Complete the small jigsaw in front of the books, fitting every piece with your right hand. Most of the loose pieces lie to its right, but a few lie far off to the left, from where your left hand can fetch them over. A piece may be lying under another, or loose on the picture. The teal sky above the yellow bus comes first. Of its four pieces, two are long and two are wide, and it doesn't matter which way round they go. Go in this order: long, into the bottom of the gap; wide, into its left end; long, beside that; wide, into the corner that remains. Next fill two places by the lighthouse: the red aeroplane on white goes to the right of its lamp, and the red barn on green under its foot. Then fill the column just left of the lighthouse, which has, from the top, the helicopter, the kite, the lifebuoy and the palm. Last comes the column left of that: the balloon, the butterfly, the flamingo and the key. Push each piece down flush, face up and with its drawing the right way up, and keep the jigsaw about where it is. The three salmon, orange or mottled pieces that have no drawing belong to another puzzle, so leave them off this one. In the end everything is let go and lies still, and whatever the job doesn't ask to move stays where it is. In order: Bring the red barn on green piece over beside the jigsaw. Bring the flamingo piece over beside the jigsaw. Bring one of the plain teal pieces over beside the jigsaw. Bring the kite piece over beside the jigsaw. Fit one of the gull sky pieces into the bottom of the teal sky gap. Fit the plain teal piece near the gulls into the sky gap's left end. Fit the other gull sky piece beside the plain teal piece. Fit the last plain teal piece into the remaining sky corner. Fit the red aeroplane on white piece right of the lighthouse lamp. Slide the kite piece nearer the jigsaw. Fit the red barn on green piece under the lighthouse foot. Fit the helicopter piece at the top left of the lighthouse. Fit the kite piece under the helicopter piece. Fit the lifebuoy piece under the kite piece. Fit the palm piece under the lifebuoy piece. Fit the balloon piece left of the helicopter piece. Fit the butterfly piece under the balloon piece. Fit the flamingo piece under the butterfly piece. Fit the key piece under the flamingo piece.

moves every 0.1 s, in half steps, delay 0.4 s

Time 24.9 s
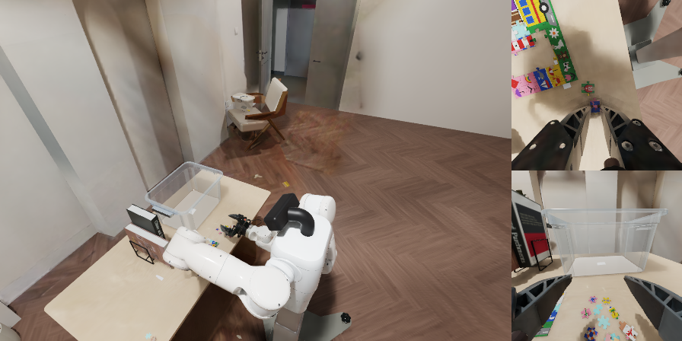C538 R457769481414509550551504586086e581749410 L431793412502600499573498432013e448668365

L500500500500500500491
L500500500500500500495
hold
hold
hold
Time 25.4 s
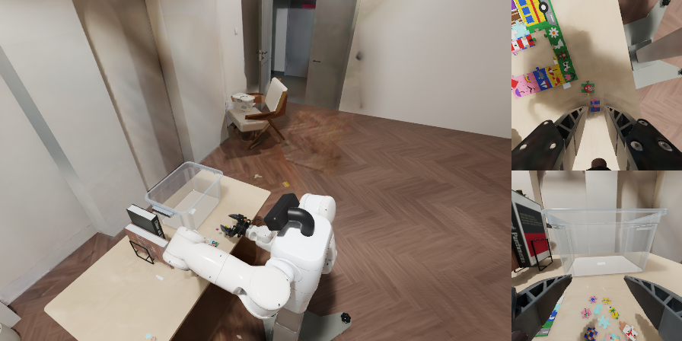C538 R457769481414509550551504586086e581749410 L431793412502600499573498432021e448668365

L500492500
L500484500
L485478476500506500510
L469476451501514502510
L474484459501508502506
L477488460501506502500
L472488449501512502500
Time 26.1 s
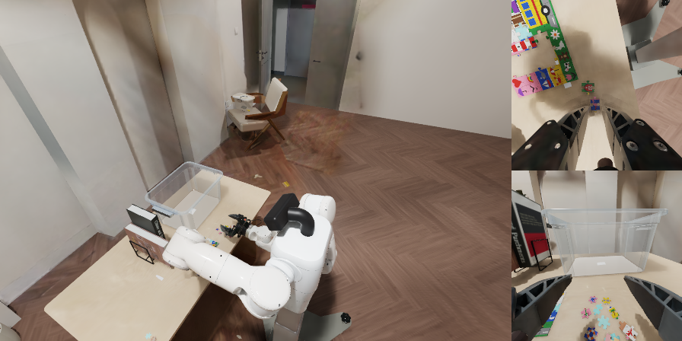C538 R457769481414509550551504586086e581749410 L430792412502600499572498430020e448666364

L467488445501510502500
L469490447500508500500
L465492441500510500500
L463492438500510500500
L464494440500508500500
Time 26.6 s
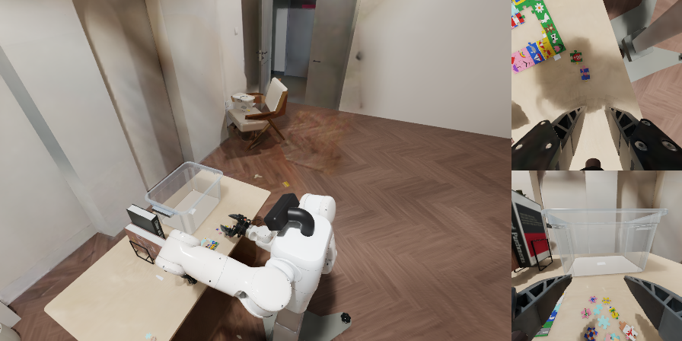C538 R457769481414509550551504586086e581749410 L424788401500600500565499424028e447661357

L463496438500508500500
L459496436501510502500
L473496461
L474498462500504500500
L467500452500510500500
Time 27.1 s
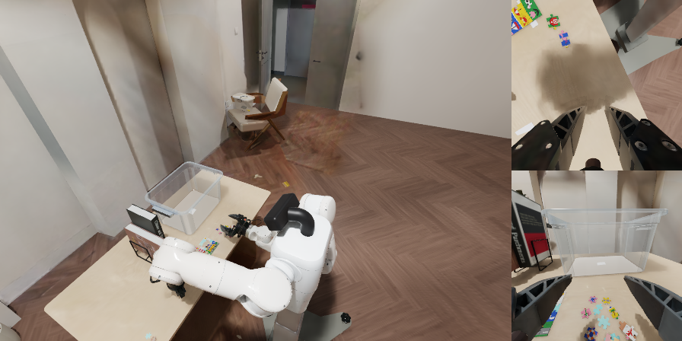C538 R457769481414509550551504586086e581749410 L415787385501600500556500417028e445659348

L458502434498508501500
L474500459
L473502461501506502500
L468506449500510500500
L464508435498508501500
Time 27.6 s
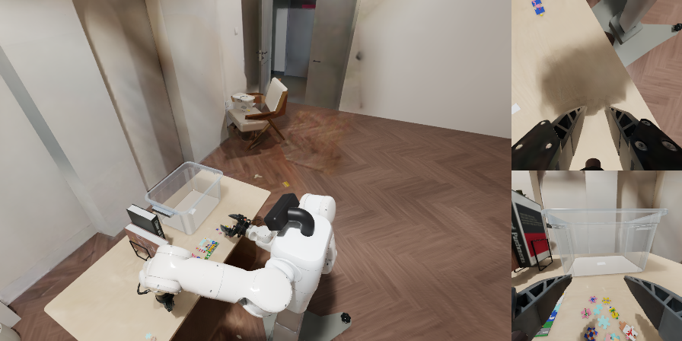C538 R457769481414509550551504586086e581749410 L407787372501600500549500413028e444659342

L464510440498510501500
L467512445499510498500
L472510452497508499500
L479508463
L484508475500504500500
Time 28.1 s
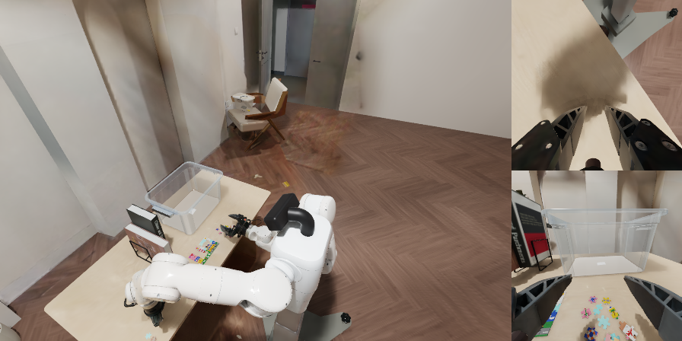C538 R457769481414509550551504586086e581749410 L399788360500600500542500409028e444661337

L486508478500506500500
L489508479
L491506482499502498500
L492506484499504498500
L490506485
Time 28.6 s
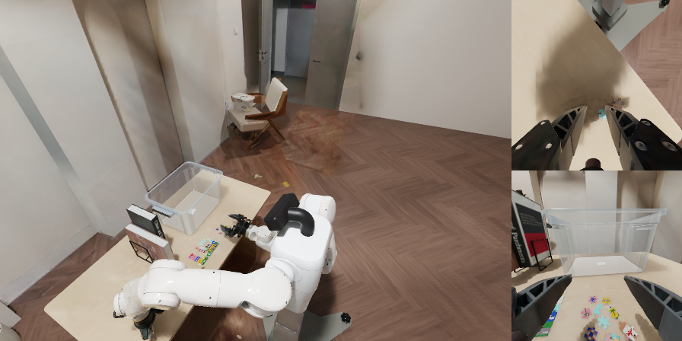C538 R457769481414509550551504586086e581749410 L393790350501600499535499406028e443665334

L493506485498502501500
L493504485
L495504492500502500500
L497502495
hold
